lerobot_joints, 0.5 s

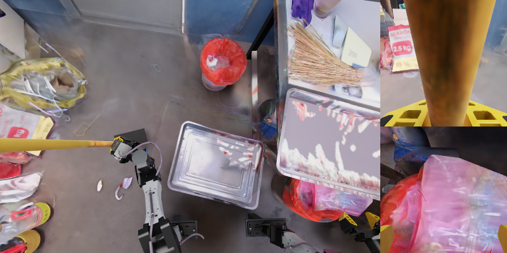R joints -97 94 82 -87 -56 -101, 105 -512 413, 84 -2 -54, -2 -100 1, 94. L joints 20 101 52 38 -39 -12, 413 490 386, 51 85 -13, 86 -50 9, 22. Camera 306 201 1170, 22 -5 -97, -1 -100 5
{"right_j1.pos": -96.9, "right_j2.pos": 93.8, "right_j3.pos": 82.4, "right_j4.pos": -86.8, "right_j5.pos": -56.3, "right_j6.pos": -100.5, "right_grip.pos": 100, "left_j1.pos": 19.7, "left_j2.pos": 100.7, "left_j3.pos": 52.0, "left_j4.pos": 38.5, "left_j5.pos": -38.8, "left_j6.pos": -11.8, "left_grip.pos": 23}

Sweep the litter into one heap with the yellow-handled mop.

{"right_j1.pos": -96.9, "right_j2.pos": 93.8, "right_j3.pos": 82.4, "right_j4.pos": -86.8, "right_j5.pos": -56.3, "right_j6.pos": -100.5, "right_grip.pos": 100, "left_j1.pos": 11.0, "left_j2.pos": 122.4, "left_j3.pos": 78.0, "left_j4.pos": 33.1, "left_j5.pos": -41.8, "left_j6.pos": -12.9, "left_grip.pos": 0}
